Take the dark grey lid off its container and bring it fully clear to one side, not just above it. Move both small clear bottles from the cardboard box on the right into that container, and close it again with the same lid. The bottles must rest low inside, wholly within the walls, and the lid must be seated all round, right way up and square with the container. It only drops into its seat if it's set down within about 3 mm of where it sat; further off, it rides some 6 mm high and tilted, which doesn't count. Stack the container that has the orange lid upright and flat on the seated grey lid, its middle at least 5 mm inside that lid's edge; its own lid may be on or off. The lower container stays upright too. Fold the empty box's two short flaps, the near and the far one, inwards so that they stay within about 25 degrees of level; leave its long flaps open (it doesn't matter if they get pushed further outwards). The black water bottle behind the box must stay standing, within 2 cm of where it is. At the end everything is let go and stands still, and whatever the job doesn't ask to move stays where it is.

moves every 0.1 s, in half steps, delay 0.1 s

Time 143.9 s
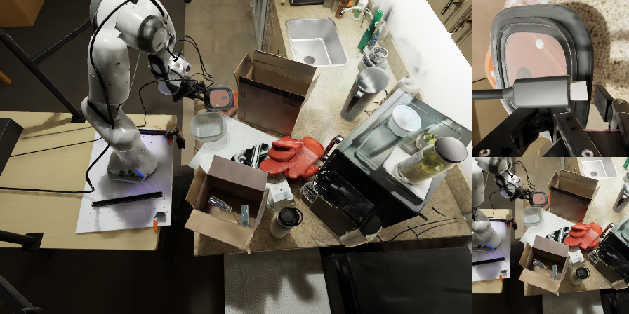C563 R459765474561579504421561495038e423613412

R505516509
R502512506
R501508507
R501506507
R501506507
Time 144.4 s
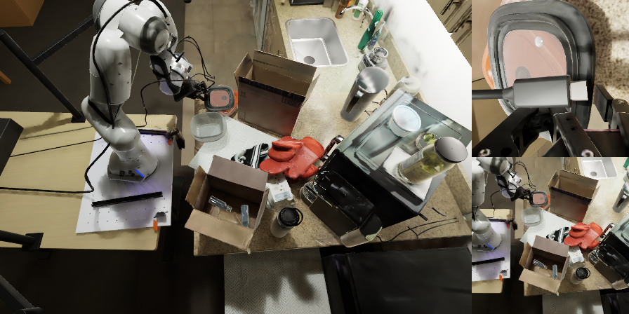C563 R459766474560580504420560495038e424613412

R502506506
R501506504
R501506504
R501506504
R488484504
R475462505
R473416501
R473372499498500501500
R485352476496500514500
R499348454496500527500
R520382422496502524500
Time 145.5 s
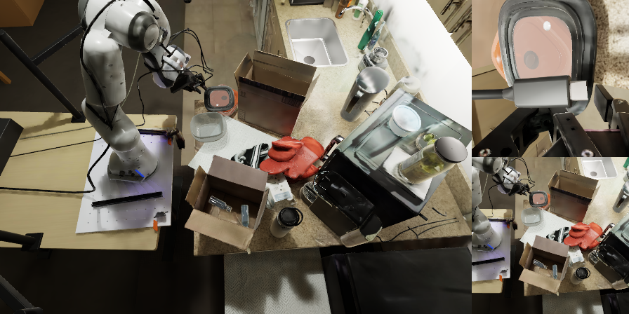C563 R455754478555584504416555496038e418607406

R535416400497504518500
R535450387496506514500
R521472406496504511500
R521478411496504511500
R524476411498506510500
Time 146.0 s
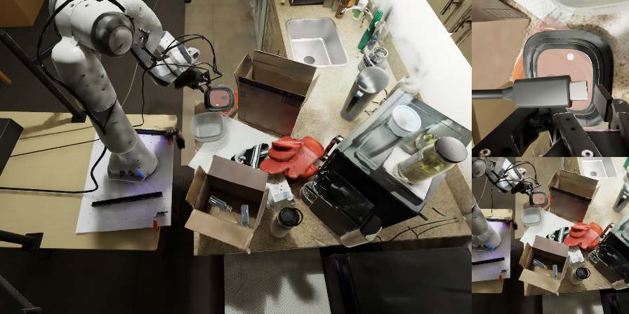C563 R463741465544590502410544498038e408598391

R530474404498508510500
R524476419498506507500
R527474416498506507500
R526474415498506510500
R531474405498506510500
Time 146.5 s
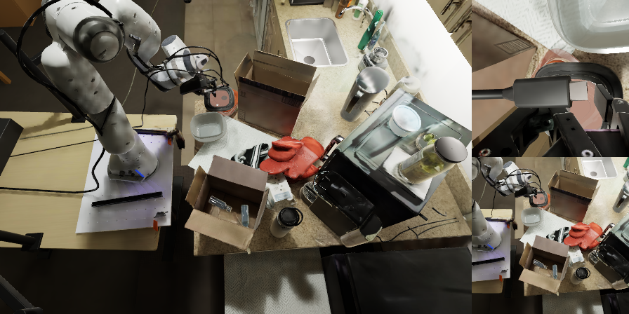C563 R470739452538592500408538502038e405596385

R523476420499504508500
R523476417499504508500
R524478416499504508500
R528476408499506508500
R521480424499504508500
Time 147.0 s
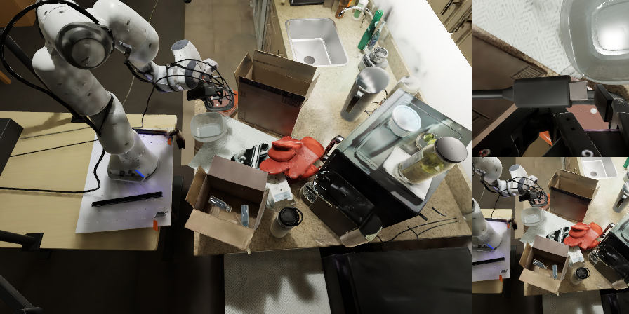C563 R478736438532595498406532506038e401595379

R520480422499504508500
R521480421500506510500
R525478413499506511500
R516482425499504511500
R514482425499504511500
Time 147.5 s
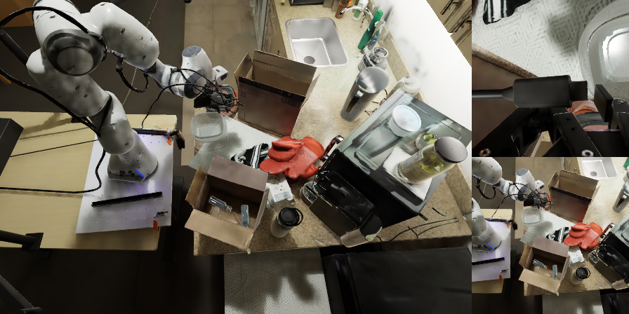C563 R487733423528596499404528511038e399594375

R514482422499506514500
R516480415497506515500
R511480432497504513500
R517478435499504514500
R520478432500504516500
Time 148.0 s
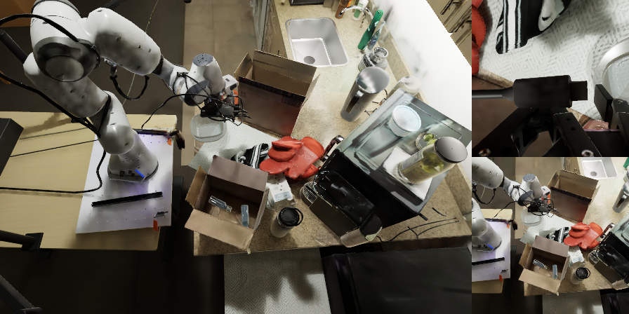C563 R493731409523597498404523515038e399594371

R526478425501506517500
R521480440500504516500
R521480437500504516500
R522482436500504516500
R528482426501506517500
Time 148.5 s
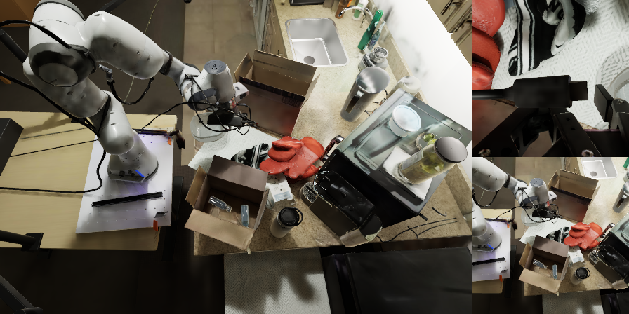C563 R499728397518598497403518519038e399594369

R522486438501504514500
R521488437501504514500
R521488434503504516500
R522488426503506516500
R518490439501504514500
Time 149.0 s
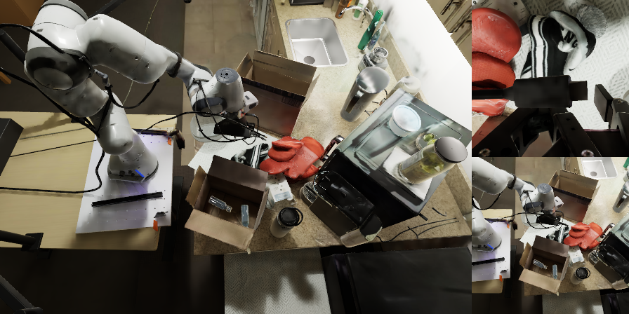C563 R505724383513599497404513523038e400594367

R515490436501504514500
R514488435501504514500
R514486425503506513500
R509488438503504513500
R504488438503504510507
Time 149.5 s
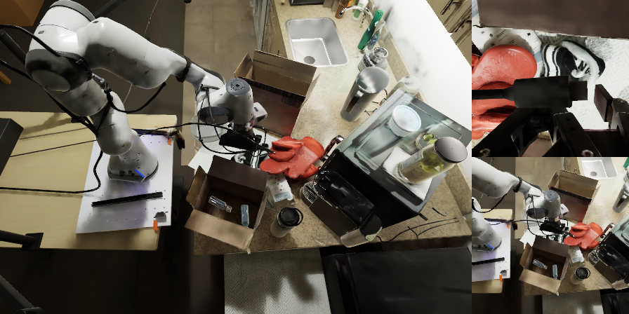C563 R510721368510599497404510528038e402594366

R498486434503504510507
R496484426502506509505
R495486440503504507500
R488486438502504506506
R480484437501504504506
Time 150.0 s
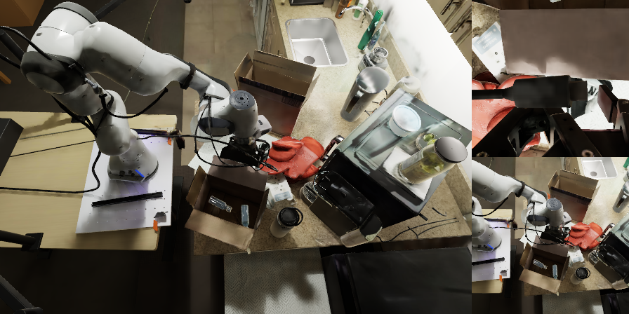C563 R511719353509600496406510532046e402595364

R474480426500506503500
R473480442
R467476440500502500506
R461474436499502498506
R455474428499502498505
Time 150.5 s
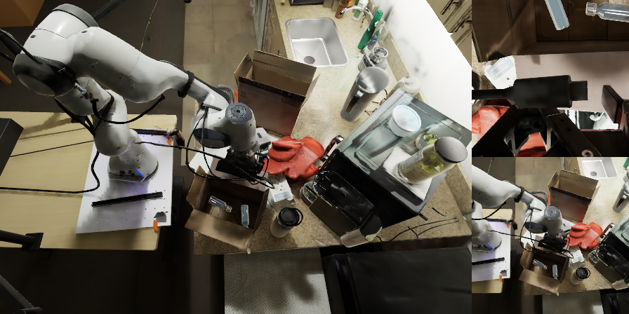C563 R509716339510599493408512537055e401595362

R456480446500502497500
R454498450500502497505
R454514452501500494505
R457526453501500494505
R461526462
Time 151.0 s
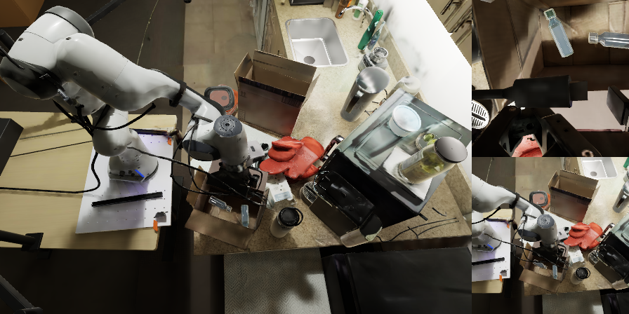C563 R505715325513599490410515540062e396594360

R471532480
R481534495502498499500
R487538503
R489538506
R489534506
